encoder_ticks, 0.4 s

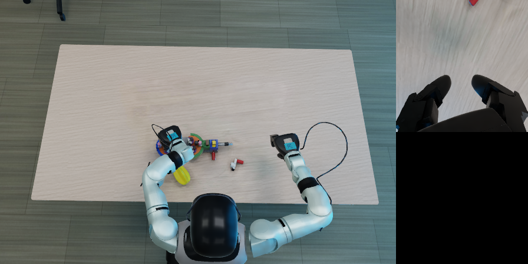R joints -65 -85 80 6 0 3 -12, 323 -262 149, 1 1 -100, 90 44 2, 30, tips -11 63 126, -11 100 124, -47 42 56. L joints -84 33 -88 25 -49 73 36, 361 154 83, -3 0 -100, 95 30 -3, 10, tips 9 71 124, 9 89 127, 46 40 54. Camera 59 57 1200, 30 0 -95, 3 -100 1
1309,1077,2959,2121,2045,2082,1917,30,-11,63,126,-11,100,124,-47,42,56,1093,2419,1042,2336,1488,2880,2459,10,9,71,124,9,89,127,46,40,54

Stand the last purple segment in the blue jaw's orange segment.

1309,1077,2959,2121,2045,2082,1917,36,-11,64,126,-11,100,124,-47,42,56,1089,2417,1036,2339,1490,2882,2461,0,9,71,124,9,89,127,46,40,54
